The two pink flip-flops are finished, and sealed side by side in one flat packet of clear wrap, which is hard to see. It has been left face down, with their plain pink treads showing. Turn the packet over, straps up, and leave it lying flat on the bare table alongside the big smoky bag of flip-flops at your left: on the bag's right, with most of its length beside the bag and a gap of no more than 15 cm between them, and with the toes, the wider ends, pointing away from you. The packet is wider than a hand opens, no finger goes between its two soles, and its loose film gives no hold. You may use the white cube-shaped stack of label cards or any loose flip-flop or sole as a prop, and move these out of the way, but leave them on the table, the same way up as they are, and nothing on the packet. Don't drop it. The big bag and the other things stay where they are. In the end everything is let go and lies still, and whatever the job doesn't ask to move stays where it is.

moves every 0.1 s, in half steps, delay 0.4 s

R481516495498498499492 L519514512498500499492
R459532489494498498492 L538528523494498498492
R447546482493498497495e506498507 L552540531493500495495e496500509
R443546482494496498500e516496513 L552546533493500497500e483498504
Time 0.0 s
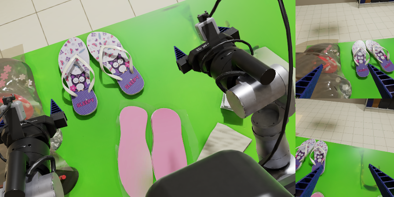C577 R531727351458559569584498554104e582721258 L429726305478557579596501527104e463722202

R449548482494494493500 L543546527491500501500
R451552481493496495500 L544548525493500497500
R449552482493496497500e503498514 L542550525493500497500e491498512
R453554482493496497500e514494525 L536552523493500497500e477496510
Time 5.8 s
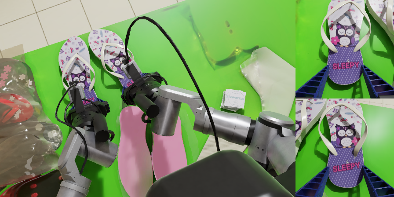C577 R490790339462576553581500558071e573714280 L452790321479576561595500533072e450717218

R568490529502508501490 L555484530504516500490e501492524
R541494516 L535490520503510499490e497492520
R542496514501504503490 L535494516502510501490
R554494521501506503490 L543496517500512500490
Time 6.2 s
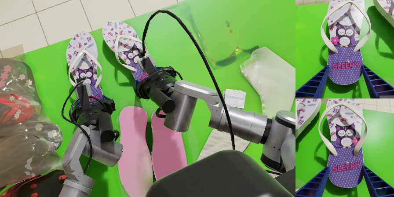C577 R502786344464574556584500554071e583714280 L458787324483575564597501526072e451716220

R573496528500508500490 L562492524502516501490
R541496516 L540492518502510501490
R544498515500506500490 L540496513500510500490
R554498516502506501490 L548498514500514500490e501490524
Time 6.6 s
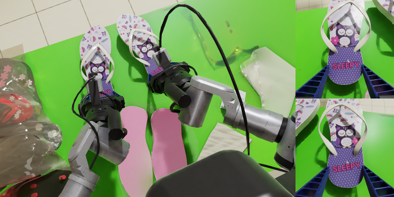C577 R513785348465574558586500551071e591712280 L466786327488574566598500518072e451716223

R572498524500508500490 L564496516501516498490e504490529
R544500513 L538496513502510501490
R544498515500504500490e523494490 L539498509500510500490
R557502513500506500490 L550500509500514500490
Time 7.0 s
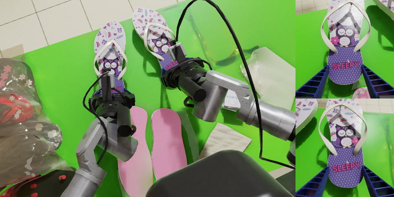C577 R524785353468573560588500547071e598710280 L475785330493574567600500509072e454715227

R576502521500510500490 L564500512501516498490
R545500511 L542500508501510498490
R547502512500504500490 L541502505500510500490e504490523
R559506514498506499490 L552504503500512500490e508486529
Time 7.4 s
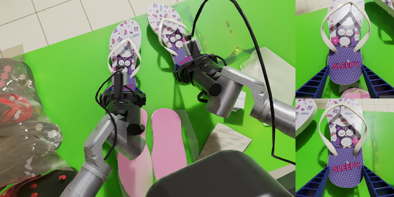C577 R535785356470574561590500544071e604708279 L485785332499574568600501501072e455714231

R578508519499508497490 L561502504500514500490
R547504512 L542502503498510499490
R544508508498504499490 L537504504498510499490
R544508508498504499490 L538508502497510501490
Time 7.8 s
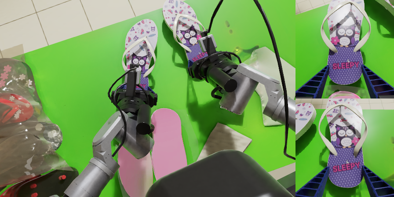C577 R546785359473574562592501540070e610705278 L494786333505574567600500493072e457713234

R552510509499506497490 L545506500498510499490
R536508506 L536504501500508500490
R522504504 L521502502e502488518
R520506503498502499490 L519504501e500486522
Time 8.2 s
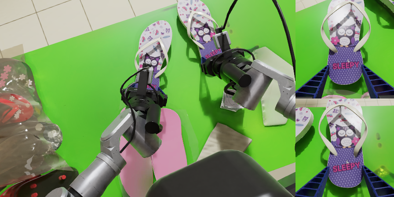C577 R557787361475574562593501537070e614702278 L503787334510575566599500485072e460711238

R518508503 L512506502499504502490
R519508505499502497490 L515508499
R514506503 L516502502498504499490
R510504502498502499490 L515502501
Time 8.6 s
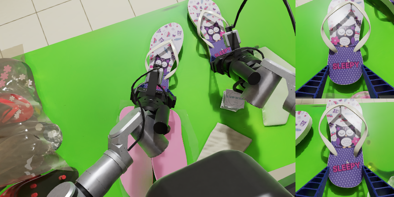C577 R563788363477575562594500535070e616700278 L509788333513575565598499481072e463710240

R508504501 L510502502
R507506503 L513504501500504500490e503490514
R506508502 L508508501e502486518
R504508501498500499490 L503506503499502502490
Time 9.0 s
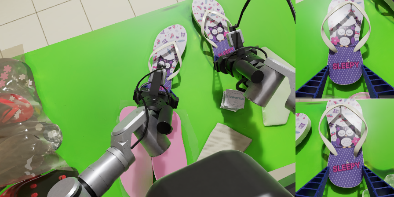C577 R566790363478576562594500533070e616700278 L511790333514576564598500479072e464709243

L499504502
hold
hold
hold
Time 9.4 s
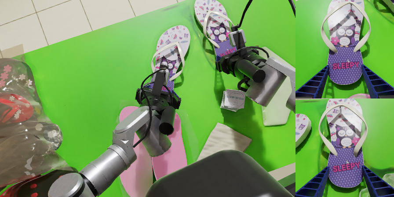C577 R568791363479576561595500533070e616700278 L513791333515576563597499478072e464707245

R500500500500500500520 L503500499500500500519
R500500500500500500520 L503500499500500500519
R500500500500500500515 L500500500500500500513
hold
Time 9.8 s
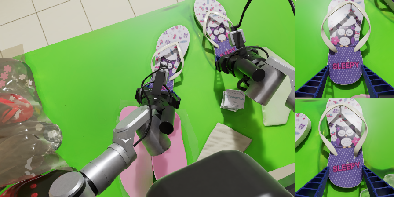C577 R568791364479577561595500533070e616700279 L513791333514576563597500478072e465707245

hold
hold
hold
R500474496 L498474495
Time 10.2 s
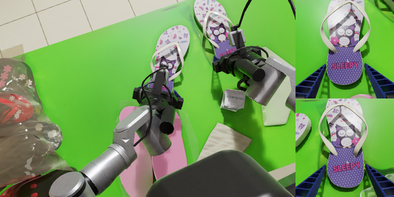C577 R568791364479577561594500533089e616699279 L513791333514577563597500478089e464707245

R497450490 L495450490
R484426470491502507485 L486434475497508501486
R475418448482502514485 L478428462496514505486
R470430444484500513460 L473444459498514506460
R471454442487502512460 L480462458499514504460
R471464437485502511460 L474472456496512505460
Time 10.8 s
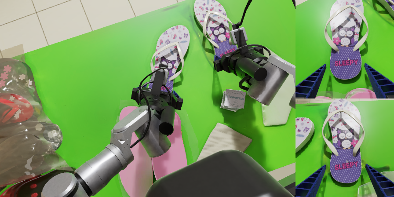C577 R568785362479578559595501532087e620696278 L512785331514577562597500477086e459706245

R482476463492500505460 L485482473499506504460
R480482462493500506467e508500486 L485486473499508502468
R475484443488502508484e511500478 L475488458497510503485
R466480431485502511500 L465488452496510505500
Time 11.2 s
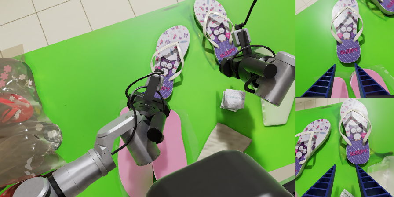C577 R562773350473582550595514529039e627688278 L506776322517579558595503468039e446702242

R479486460491502507500 L483492468499506504500
R482492459491502507500 L481496467499506504500
R476492441487502510500 L475496458497510503500
R469492430487502512500 L466496450496510505500
